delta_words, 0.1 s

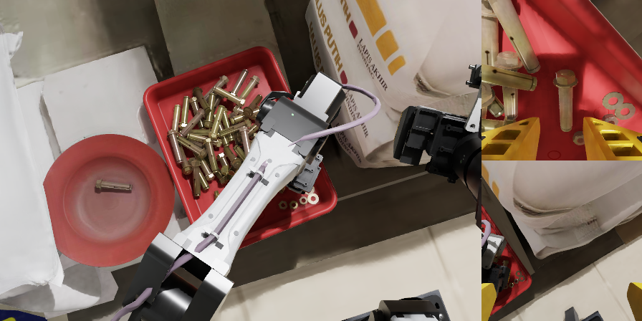R 251 630 192, 12 85 52, 97 1 -23, 94. L 72 910 218, 3 100 2, 90 -2 -43, 30. Camera 954, 0 97 25, 100 0 0

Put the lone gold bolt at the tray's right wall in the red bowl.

R right 0 L right 4 up 2 tipaway 1 ccw 1 tipleft 1 open 1
